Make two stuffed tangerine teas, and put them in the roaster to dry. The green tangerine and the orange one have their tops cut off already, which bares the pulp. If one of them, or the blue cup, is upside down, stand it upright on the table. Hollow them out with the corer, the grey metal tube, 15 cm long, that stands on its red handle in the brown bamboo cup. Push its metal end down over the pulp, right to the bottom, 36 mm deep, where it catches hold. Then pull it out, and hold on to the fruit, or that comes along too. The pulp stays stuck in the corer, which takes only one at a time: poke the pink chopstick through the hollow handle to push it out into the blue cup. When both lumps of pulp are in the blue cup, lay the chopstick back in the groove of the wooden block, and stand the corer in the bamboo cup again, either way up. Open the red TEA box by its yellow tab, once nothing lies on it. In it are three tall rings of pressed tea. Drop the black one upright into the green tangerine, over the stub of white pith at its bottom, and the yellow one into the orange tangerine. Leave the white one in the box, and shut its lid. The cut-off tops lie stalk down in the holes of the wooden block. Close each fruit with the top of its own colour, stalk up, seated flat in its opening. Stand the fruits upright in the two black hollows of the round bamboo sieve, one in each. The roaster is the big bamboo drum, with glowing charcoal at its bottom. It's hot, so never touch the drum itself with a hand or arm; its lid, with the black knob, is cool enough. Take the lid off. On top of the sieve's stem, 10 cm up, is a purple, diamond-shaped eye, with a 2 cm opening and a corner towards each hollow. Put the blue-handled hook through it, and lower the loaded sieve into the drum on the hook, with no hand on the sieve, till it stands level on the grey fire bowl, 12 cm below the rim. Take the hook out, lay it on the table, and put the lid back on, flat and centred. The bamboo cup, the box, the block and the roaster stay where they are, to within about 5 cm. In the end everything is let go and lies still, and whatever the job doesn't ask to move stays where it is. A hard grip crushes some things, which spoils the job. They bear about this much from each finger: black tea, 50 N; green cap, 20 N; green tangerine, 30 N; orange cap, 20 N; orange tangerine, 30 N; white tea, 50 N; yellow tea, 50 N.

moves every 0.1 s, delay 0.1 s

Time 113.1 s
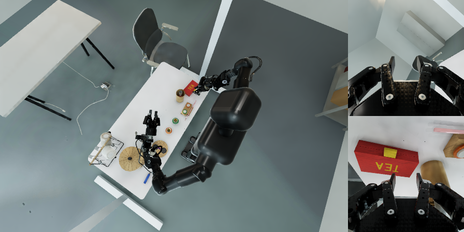C573 R544802407446581523459499409045e613696396 L462730331509479597437423489048e480724214

R518517504500511499500
R510510501500506499500
R508508501500505499500
R507508502500506500500
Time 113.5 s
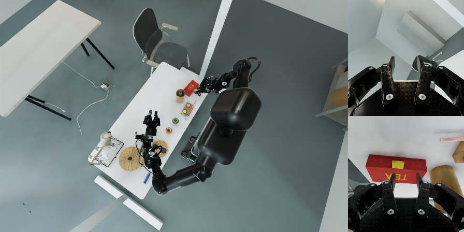C573 R550806409450581530448500415045e612699396 L462730331509479597437423489048e480724214

R508509501499506500500
R507507501499504500500
R506506501500504500500
R506505501500504500500
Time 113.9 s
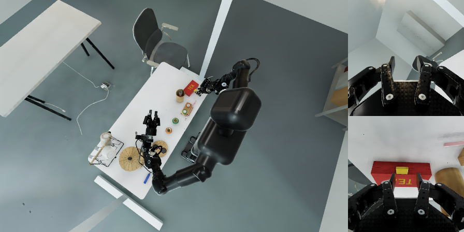C573 R553809410452581534442500419045e612701396 L462730331509479597437423489048e480724214

R506506500500504499500
R506506502500504499500
R503504500
hold
